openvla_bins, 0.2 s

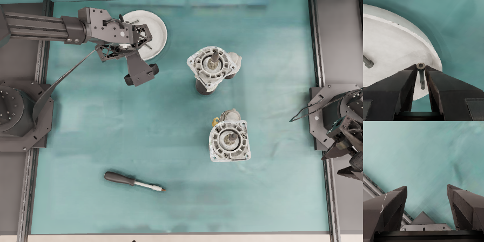R 330 94 597, -32 45 83, -70 -70 12, 39. L -171 -222 825, -21 -12 97, -88 45 -14, 7. Camera 799, 2 -19 -98

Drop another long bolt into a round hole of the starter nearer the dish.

128 128 128 128 128 128 147 147 132 95 107 155 112 0
